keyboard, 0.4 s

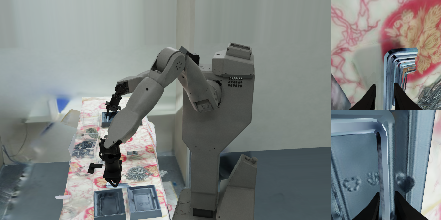R -364 846 2179, -39 92 -9, -91 -40 -7, 18. L -218 838 1375, 2 96 27, 3 -27 96, 23. Base. Head 22 56. Camera 866, 0 34 94, 100 0 0

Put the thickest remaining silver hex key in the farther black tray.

R> r44 s2 x1 L> a2 f1
